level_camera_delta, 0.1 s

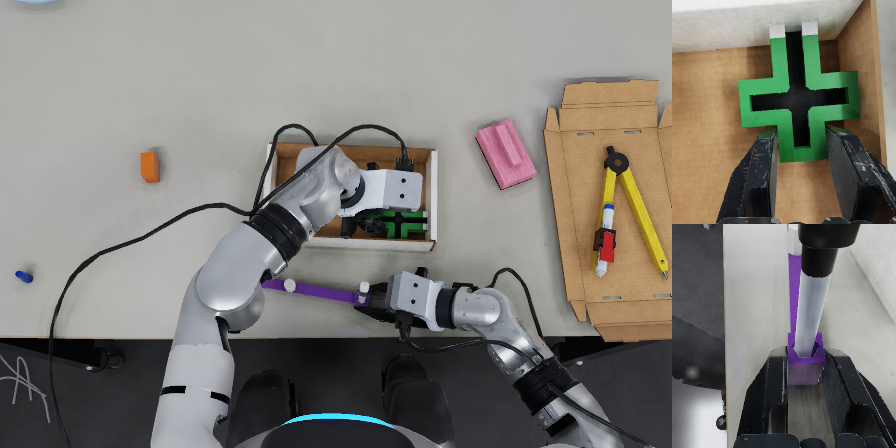R 37 919 165, -88 45 16, 18 -1 98, 18. L 62 904 275, 44 90 -6, -10 -2 -99, 26. Camera 938, 0 96 28, 100 0 0

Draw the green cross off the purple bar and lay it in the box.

R500500500500500500482 L499511499501500501474
